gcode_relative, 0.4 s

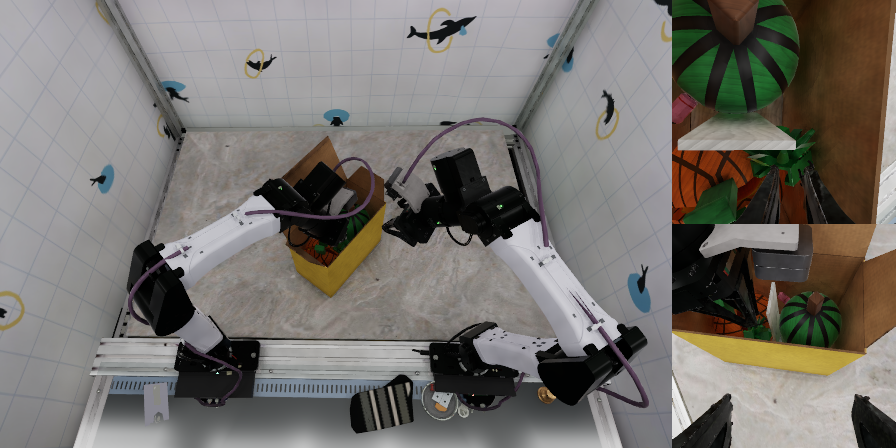R 231 -108 292, 35 60 -72, 86 -52 -1, 64. L 242 10 188, 17 -41 -90, -54 -80 26, 14. Camera -165 -14 946, 50 4 -87, 2 -100 -3

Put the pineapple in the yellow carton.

T1 G91 G1 X0.0 Y0.0 Z0.0 A0.0 B0.0 C0.0 S64.8
T2 G91 G1 X0.7 Y-3.6 Z-7.9 A0.0 B0.0 C0.0 S14.0
